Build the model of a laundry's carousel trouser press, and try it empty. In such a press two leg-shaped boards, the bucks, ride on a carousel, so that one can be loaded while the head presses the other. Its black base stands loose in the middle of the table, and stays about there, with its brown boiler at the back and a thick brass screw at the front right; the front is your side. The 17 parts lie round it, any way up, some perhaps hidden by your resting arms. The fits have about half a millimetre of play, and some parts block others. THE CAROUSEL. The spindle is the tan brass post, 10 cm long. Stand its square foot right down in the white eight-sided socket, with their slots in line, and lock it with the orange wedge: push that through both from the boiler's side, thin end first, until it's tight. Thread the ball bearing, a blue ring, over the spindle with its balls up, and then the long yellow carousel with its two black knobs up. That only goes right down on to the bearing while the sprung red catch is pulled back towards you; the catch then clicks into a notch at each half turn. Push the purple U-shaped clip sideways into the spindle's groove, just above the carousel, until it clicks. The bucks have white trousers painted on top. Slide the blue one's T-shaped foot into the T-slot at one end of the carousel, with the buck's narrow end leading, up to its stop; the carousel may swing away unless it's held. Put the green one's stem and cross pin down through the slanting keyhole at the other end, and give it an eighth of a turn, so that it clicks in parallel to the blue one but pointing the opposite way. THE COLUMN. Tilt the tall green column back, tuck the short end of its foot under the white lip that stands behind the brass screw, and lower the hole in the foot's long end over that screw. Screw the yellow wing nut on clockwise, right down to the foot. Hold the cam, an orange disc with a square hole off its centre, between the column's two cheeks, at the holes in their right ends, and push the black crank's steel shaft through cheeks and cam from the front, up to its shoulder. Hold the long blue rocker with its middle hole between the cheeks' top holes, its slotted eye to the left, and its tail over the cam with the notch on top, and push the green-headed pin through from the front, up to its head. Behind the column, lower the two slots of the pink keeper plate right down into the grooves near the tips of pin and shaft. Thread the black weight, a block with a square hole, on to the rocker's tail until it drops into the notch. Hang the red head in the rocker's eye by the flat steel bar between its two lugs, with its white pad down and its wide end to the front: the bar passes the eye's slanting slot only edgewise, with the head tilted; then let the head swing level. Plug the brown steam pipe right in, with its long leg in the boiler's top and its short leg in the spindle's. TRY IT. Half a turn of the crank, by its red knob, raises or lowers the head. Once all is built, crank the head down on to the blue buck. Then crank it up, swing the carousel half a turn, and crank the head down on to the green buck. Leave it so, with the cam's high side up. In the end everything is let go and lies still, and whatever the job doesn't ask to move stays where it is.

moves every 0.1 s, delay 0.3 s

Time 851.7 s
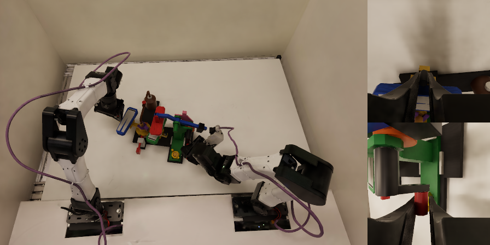C560 R496720348461551577571570490016 L426717380477597508522497598013

L497499487499491501500
L498499489499493501500
L498500490499494501500
L498500491499496501500
L498500492499497501500
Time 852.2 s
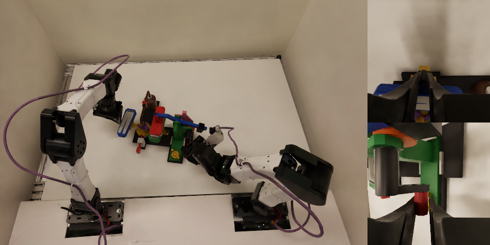C560 R496720348461551577571570490016 L425717377476597505513498599013

L498500492
L498499492
L498500493
L499500495
L499499498
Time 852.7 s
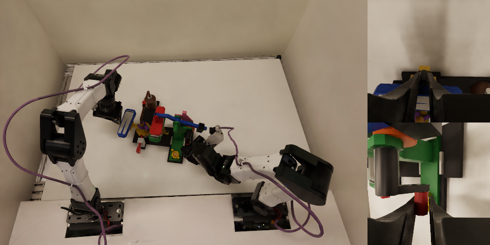C560 R496720348461551577571570490016 L425717376476597504511498599013

hold
hold
hold
L500500500501500500516
L500500501501500500516
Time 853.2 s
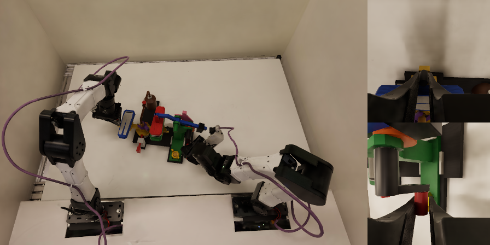C560 R496720348461551577571570490016 L424717375476597503509499600013

L502494501501501500513
L504490501
L507479500
L510467501
L511463502
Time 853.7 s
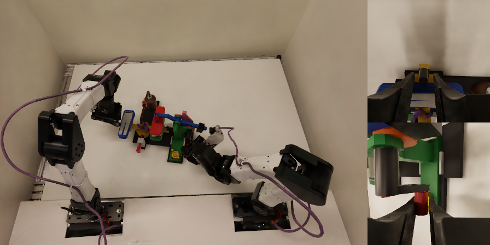C560 R496720348461551577571570490016 L424716375476597504509498600028

L511466499
L508476496
L506483496
L505490498
L504495499
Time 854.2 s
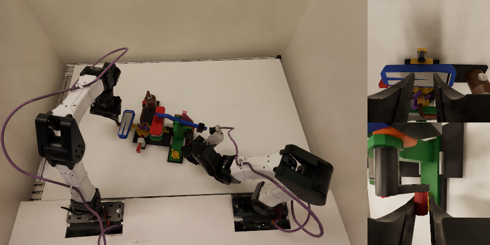C560 R496720348461551577571570490016 L427704375476597506509496600028

L504498501
L504498502
L504498503
L504498503
L504499503
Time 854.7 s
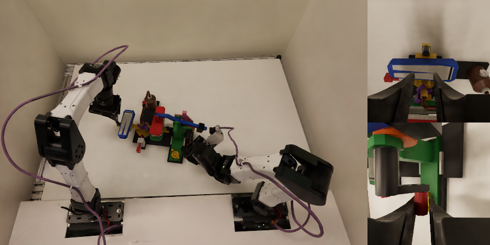C560 R496720348461551577571570490016 L427702374476597504508498600028

L502501502
L501502501
L500503501
L500503501
L500504501
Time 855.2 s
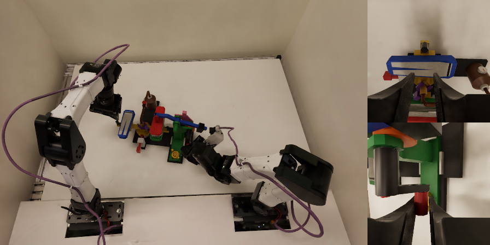C560 R496720348461551577571570490016 L428701374476597505509497600028

L500503501
hold
hold
hold
hold
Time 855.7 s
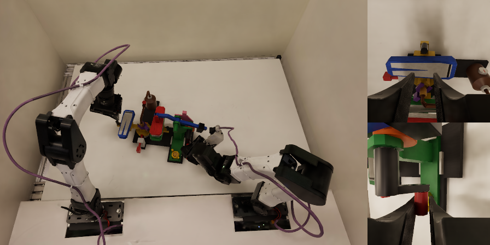C560 R496720348461551577571570490016 L428702375476597504509498600028

R511506497498500486500
R522512494495500472500
R529510492493500460500
R534508491492499453500
R526500493494498460500
R516494496496497470500
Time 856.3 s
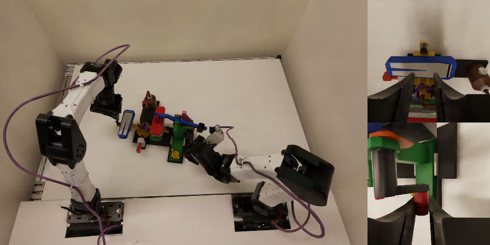C560 R499720348470557576580559488016 L428702375476597504509498600028

R507487498498497487500
R500481500500497500500
R502477499502498513500
R505474498503498521500
R504473497504498525500
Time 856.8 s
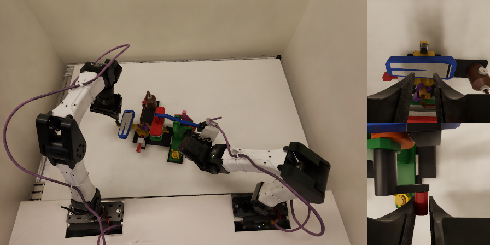C560 R504718347487567573593533486016 L428702375476597505509498600028

R502477497503498523500
R505490496500498513500
R511501494497499504500
R517506492494501490500
R523507491492502478500
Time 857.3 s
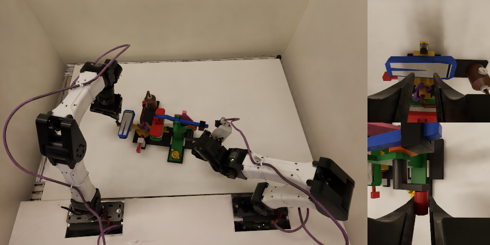C560 R506708347472556578582557489016 L428702375476597505509498600028

R518501492491501468500
R513495494491501461500
R506492496493500460500
R499488498495499465500
R497489499496499472500
